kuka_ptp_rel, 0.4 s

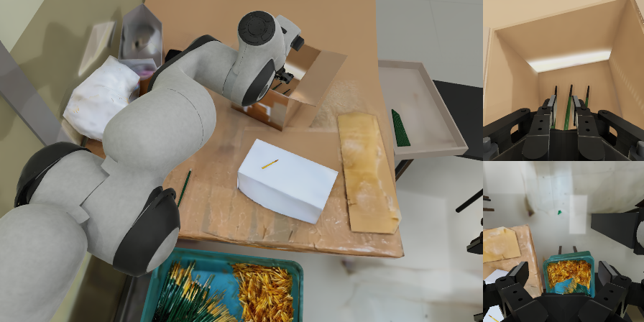R joints 1 -40 0 -152 -1 113 45, 336 -308 322, 0 -1 -100, -100 -1 0, 85. L joints -22 71 10 -47 -3 150 -35, 874 52 99, 53 -7 -85, -43 -88 -20, 20. Camera 162 -22 816, 50 12 -86, 23 -97 0

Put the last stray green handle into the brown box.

L: PTP_REL {A1 -1.14, A2 -19.79, A3 -0.63, A4 -20.64, A5 -2.52, A6 -5.67, A7 -2.30}
L: GRIP(63.4)
